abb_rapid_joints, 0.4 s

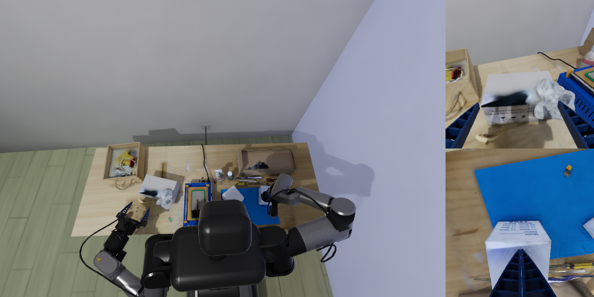R joints -54 -96 73 -131 104 -62 -26, 245 -311 117, 0 -1 -100, 14 99 -1, 0. L joints 29 15 54 -108 -69 -76 -13, 235 418 207, 90 -35 -27, -36 -93 1, 101. Camera 21 -26 1299, 44 -2 -90, -7 -100 -1
T_ROB_R: MoveAbsJ [-54.2,-95.8,72.6,-130.7,104.4,-62.2,-26.5], vmax, fine, tool0;
T_ROB_R: g_MoveTo 0.0;
T_ROB_L: MoveAbsJ [29.2,14.6,54.3,-108.5,-69.4,-76.1,-12.5], vmax, fine, tool0;
T_ROB_L: g_MoveTo 101.0;

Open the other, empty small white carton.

T_ROB_R: MoveAbsJ [-59.0,-90.5,70.4,-134.8,104.3,-70.6,-24.7], vmax, fine, tool0;
T_ROB_R: g_MoveTo 24.4;
